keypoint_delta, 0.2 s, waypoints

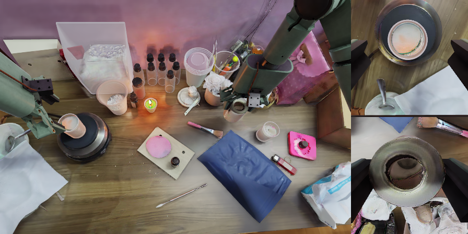R 213 506 274, 0 100 0, -100 0 6, 57. L -256 429 197, 12 99 5, 39 0 -92, 69. Camera 626, 5 91 42, 100 -5 0

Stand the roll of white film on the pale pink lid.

R405513479490501495501499499 L500500500502500496498500504
